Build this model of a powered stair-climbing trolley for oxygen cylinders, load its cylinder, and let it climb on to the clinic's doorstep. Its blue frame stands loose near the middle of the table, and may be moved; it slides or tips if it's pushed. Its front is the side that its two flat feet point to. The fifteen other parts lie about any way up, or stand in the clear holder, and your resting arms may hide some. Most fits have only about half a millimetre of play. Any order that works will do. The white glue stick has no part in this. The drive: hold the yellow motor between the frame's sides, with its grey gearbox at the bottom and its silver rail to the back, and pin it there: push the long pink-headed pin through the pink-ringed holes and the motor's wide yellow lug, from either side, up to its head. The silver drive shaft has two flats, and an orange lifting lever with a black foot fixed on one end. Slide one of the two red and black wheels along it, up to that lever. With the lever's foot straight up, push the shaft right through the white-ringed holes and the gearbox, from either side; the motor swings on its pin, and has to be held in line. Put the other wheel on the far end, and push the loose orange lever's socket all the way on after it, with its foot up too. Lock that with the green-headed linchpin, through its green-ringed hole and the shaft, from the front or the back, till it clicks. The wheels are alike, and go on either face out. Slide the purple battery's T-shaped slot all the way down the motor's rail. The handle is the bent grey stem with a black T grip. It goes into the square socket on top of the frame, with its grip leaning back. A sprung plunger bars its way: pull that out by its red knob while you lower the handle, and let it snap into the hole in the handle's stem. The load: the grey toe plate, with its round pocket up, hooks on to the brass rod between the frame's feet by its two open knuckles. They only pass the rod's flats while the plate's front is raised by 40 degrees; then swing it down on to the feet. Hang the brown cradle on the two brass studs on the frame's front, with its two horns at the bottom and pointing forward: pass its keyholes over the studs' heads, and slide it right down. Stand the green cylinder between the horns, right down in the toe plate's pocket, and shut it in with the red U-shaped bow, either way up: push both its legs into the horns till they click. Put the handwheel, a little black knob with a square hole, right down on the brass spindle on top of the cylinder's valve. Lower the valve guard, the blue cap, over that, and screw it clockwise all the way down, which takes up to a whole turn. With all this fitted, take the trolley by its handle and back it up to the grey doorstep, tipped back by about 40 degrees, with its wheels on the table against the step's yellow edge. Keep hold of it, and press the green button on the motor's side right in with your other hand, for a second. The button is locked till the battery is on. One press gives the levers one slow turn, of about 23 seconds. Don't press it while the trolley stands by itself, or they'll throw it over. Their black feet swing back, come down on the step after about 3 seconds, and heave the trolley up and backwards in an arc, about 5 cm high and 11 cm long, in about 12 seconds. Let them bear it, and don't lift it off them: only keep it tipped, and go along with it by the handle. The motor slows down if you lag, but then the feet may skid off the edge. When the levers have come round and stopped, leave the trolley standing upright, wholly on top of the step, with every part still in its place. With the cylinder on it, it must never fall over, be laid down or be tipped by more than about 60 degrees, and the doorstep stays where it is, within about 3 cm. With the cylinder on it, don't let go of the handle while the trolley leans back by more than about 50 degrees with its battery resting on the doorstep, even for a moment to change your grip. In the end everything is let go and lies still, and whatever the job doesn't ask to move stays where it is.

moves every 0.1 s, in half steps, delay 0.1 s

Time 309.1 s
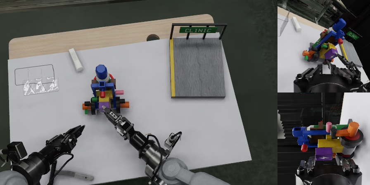C570 R468792348426500567498600498054e597766251 L453783330552551568579441484017e368699216

hold
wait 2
R518498482 L494504485507510493500
R537498465500498498500 L488506470512520487500
R546492470495490489500 L457526456512518487513
